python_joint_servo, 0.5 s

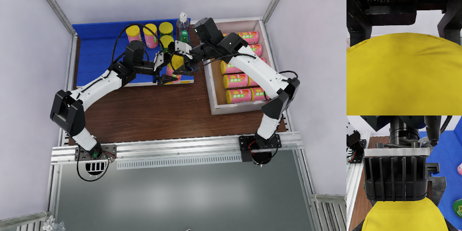R joints 43 105 113 -54 -34 -31, 278 -7 307, 4 79 -61, 100 -4 1, 71. L joints -40 99 75 -3 49 22, 278 -4 254, -4 -95 -29, -100 6 -3, 68. Camera -181 21 1031, 32 -1 -95, -6 -100 -1
right.servo_j([0.759, 1.837, 1.967, -0.940, -0.588, -0.534])
right.gripper.move(0.071)
left.servo_j([-0.706, 1.732, 1.314, -0.046, 0.858, 0.390])
left.gripper.move(0.068)

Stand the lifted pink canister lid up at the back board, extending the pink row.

right.servo_j([0.717, 1.824, 1.994, -0.998, -0.611, -0.574])
right.gripper.move(0.090)
left.servo_j([-0.654, 1.688, 1.298, -0.090, 0.880, 0.413])
left.gripper.move(0.058)
